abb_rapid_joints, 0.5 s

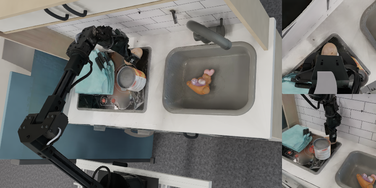R joints 5 30 -3 0 64 48, 386 23 97, -2 -2 -100, -68 -73 2, 49. Camera 146 -501 770, 14 57 -81, 9 -82 -56
MoveAbsJ [4.6,29.8,-3.1,0.3,64.0,47.7], vmax, fine, tool0;
g_MoveTo 48.6;

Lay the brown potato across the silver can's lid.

MoveAbsJ [4.5,31.4,-1.5,0.6,60.8,47.7], vmax, fine, tool0;
g_MoveTo 49.0;
